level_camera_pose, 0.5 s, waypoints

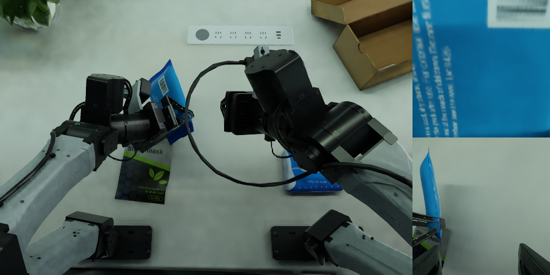R 56 516 238, -35 77 53, 94 31 16, 62. L -77 631 247, 68 66 33, 64 -75 17, 93. Camera 717, -1 95 32, 100 1 0
R514629310465577553594531516062 L481658312568566533564425517093

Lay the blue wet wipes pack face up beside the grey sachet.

R514629310466578553594531516061 L503657307593534517537422449053
